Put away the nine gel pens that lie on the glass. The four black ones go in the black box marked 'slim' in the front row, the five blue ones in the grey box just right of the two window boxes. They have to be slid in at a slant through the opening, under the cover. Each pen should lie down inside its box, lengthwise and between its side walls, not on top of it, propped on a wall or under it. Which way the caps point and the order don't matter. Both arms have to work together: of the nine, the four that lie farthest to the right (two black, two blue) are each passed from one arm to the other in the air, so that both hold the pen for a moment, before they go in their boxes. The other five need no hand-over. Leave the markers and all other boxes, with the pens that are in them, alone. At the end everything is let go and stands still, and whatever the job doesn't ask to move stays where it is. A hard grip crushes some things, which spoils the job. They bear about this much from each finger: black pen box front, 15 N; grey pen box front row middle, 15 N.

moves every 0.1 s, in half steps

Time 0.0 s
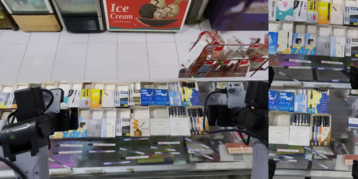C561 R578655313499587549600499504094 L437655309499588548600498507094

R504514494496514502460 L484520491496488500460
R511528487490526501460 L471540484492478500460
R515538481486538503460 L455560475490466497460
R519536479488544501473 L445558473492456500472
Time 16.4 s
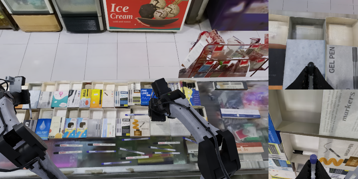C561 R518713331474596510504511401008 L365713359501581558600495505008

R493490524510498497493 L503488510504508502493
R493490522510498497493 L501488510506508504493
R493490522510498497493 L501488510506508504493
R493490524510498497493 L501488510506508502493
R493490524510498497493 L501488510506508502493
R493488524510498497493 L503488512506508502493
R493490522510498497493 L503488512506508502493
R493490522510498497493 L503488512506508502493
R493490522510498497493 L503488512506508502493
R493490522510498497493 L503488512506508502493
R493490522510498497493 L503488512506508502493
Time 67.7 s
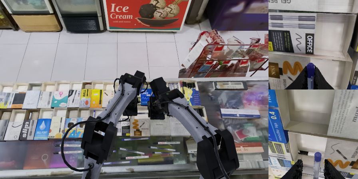C561 R519713334477596514505515401029 L493716333495599489496511599008

R554456495500486502493 L466490506502502500493
R557448485500472502493 L438488506
R531448476500456502495 L423482516506516506493
R510450472502446504500 L414466529509530513493
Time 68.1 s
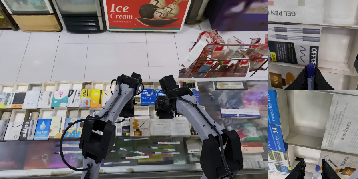C561 R527711333478597509514512402022 L488718331493599485497515599008

R496458470502442504500 L425454544515542517493
R496468466500440504500 L435450544517550521493
R496474466498440504500 L441446547519552523493
R496478466498440502500 L439446545517552525493
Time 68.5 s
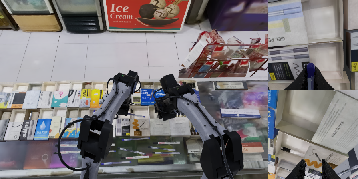C561 R528709329476597502540512409022 L481717335483598490516512598008

R496484466498440502500 L439444547519552525493
R496492464496440500500 L439442551521554525493
R496496464494440500500 L441438555525554523493
R494496466492440500500 L439440557527554524493
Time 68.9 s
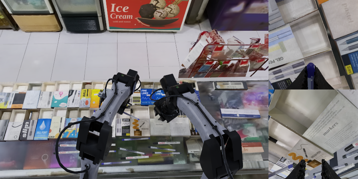C561 R529708326478598496562511422022 L476713339473596500538511592008

R494496464492440500500 L439446555527552526493
R492496461492438500500 L437450557529552526493
R490496457492438498500 L436452561531550524493
R492498460494438498500 L438448563531550522493
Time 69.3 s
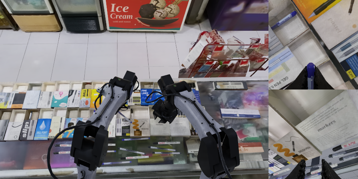C561 R529709322481598489580509441022 L471712341467594513558509581008

R496498462494438496500 L440442569535550522493
R498498462494440496500 L444442571537550520493
R502498464494440494500 L444440571537550520493
R504498464496438492500 L444438573539550520493
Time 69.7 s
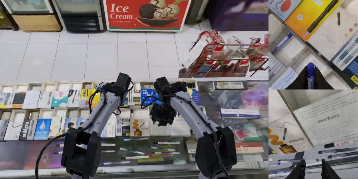C561 R528709318485597484593508464022 L465710345468590528575507565008

R504498466496438492500 L446436577541550518493
R506498466496438492500 L448434575543550518493
R506500466496440492500 L452430577545548515493
R508500466496440492500 L456428578545550513493
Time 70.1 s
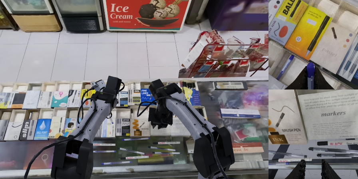C561 R527710316491598482599507490022 L459709349471585544588505548008

R508500464497440490500 L461426580546550509493
R510502463497440490500 L466424578548552509493
R512502461497440490500 L467424580548552507493
R516504457497440488500 L469422580550554505493
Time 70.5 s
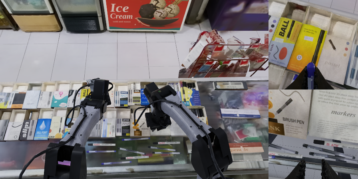C561 R526711313498598482598505517022 L454708354482580557596502528008

R516500457497440488500 L473428597548548503493
R516496459499440490500 L476436607546544503493
R514490463500440492500 L489460592532532504493
R514488463502442492500 L496490570516522503493
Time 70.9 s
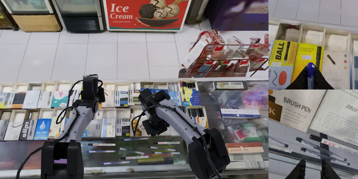C561 R527714309507598481590502543022 L451708362493576565599499512008

R513482475504454496500 L497486556514514505493
R511480479504458498500 L493480546512510503493
R511480485506462498500 L492478540512508503493
R509482482506464498500 L492484538508506502493
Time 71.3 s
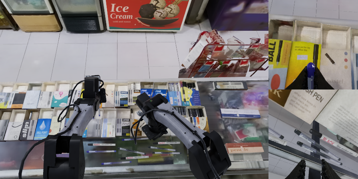C561 R527713306512598483581501558022 L452712363495578563600499509008

R507482484506468498500 L490486533506504504493
R505482490506472498500 L490486531506504504493
R504484492506474500500 L490484530506504504493
R505486490506474500500 L488486529506504502493
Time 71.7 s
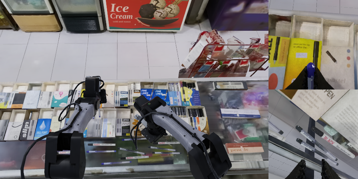C561 R527714305514598484574500567022 L452715362495580560600499509008

R507484488506474500500 L488486529506504502493
R505482490506474500500 L488488529506504502493
R504482492506476500500 L490486530506504502493
R504484494506482500500 L490478533508504502493
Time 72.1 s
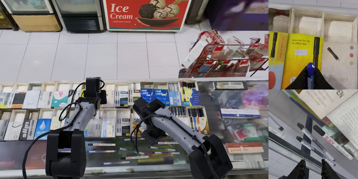C561 R527714304515598486568500573022 L452718362495582557600499509008

R506484496506486500500 L488474533510504503493
R506482496506490500500 L488472533512504503493
R504482498506492500500 L488472533512504503493
R504482496506492500500 L490472533512504503493
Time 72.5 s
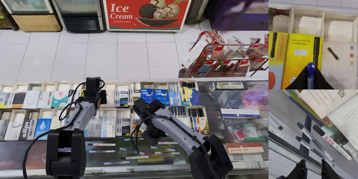C561 R527714304516598487567499575022 L452718362495582557600499509008

R504482496504492500500 L488472533512504503493
R504482496504492500500 L488472533512504503493
R504482496504492500500 L488472533512504503493
R504482496504492500500 L488472533512504503493
R504482496504492500500 L488472533512504503493
R504484496504494500500 L492476528510504503493
R506486496 L493482520508502502493
